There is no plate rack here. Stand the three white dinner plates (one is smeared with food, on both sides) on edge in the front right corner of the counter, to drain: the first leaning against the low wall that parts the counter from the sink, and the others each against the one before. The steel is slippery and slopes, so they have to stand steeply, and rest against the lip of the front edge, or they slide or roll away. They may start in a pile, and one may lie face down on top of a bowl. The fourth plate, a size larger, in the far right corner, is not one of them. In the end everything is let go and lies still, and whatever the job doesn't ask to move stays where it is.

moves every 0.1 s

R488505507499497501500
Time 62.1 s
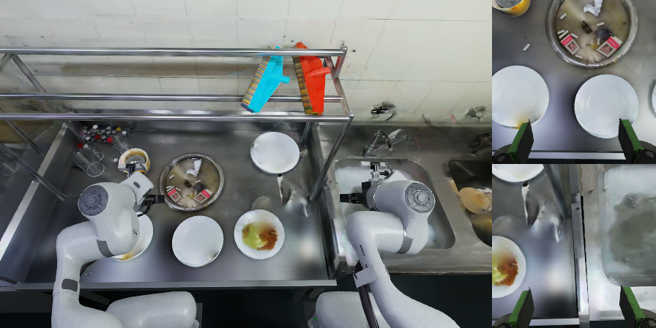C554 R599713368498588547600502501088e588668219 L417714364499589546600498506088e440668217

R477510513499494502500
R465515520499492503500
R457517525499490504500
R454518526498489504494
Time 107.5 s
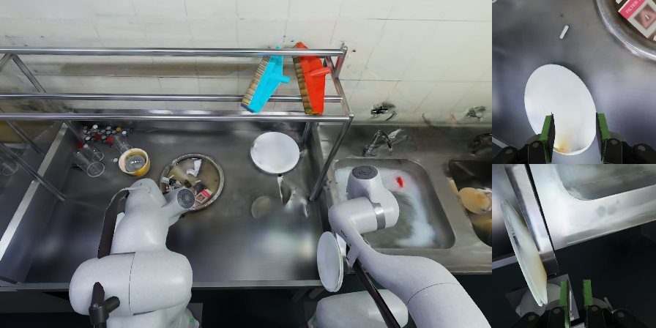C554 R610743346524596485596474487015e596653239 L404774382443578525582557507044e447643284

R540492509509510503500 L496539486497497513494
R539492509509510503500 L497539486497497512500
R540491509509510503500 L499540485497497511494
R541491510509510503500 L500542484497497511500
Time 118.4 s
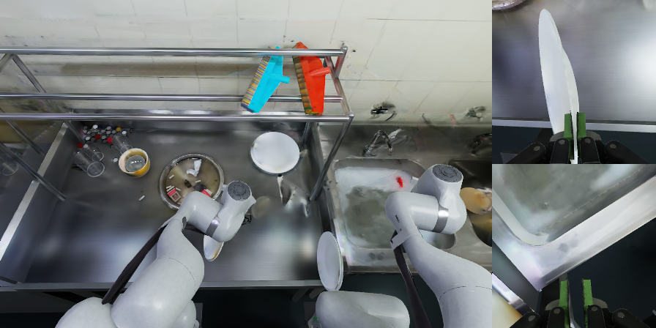C554 R648736352515599500587487452015e595651242 L483757358483598510598518498006e445646253

L555492477492498490494
L557495477492497491494
L559498477492497491494
L560499478492496491495
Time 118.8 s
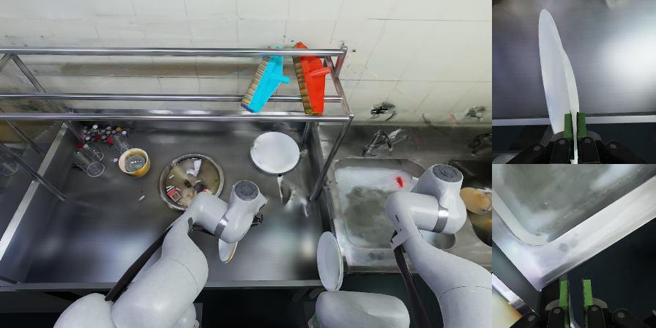C554 R648736352515599500587487452015e595651242 L498753355493599509600508497006e444645255

L561500478492496490495
L562501479492496490494
L562502479492497490495
L562502478492497491494
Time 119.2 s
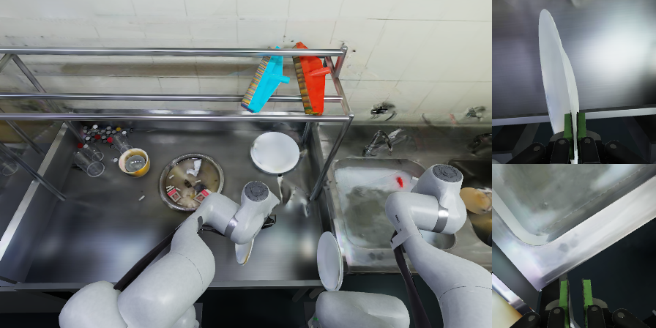C554 R648736352515599500587487452015e595651242 L513753353501600508600499496006e445644259

L562503477492497491495
L562503477492496491495
L562503476492496491494
L561504476491496491494
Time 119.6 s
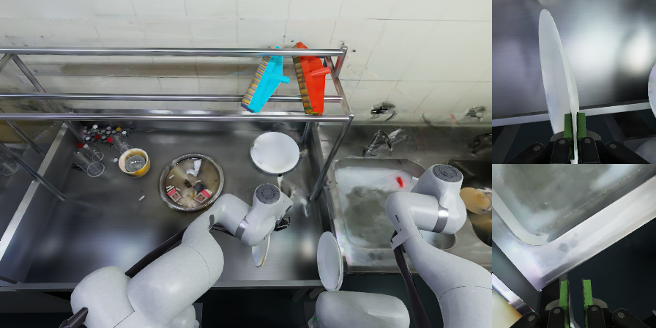C554 R648736352515599500587487452015e595651242 L526753352508599508600492497006e446643264

L561504475491497492495
L561505474491497492494
L562505474491497492495
L561506474492497493494
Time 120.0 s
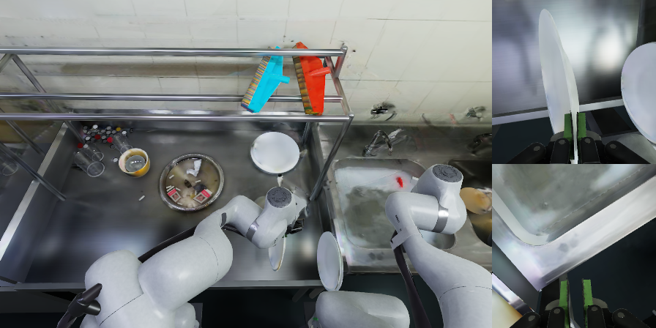C554 R648736352515599500587487453015e595651242 L540753349516599507599485497006e448643272

L560507474492497494495
L559508475492497495494
L558509476493497496495
L544508480493497497494
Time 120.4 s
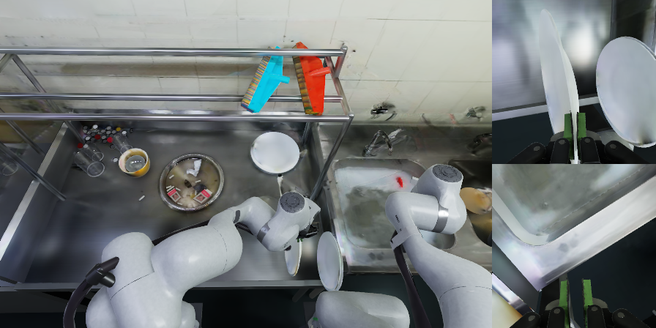C554 R648736352515599500587487453015e595651242 L557755345523597506597477498006e452643282

L541509480493497498495
L537509481494498499494
L536508481494498499495
L529506481494498499495
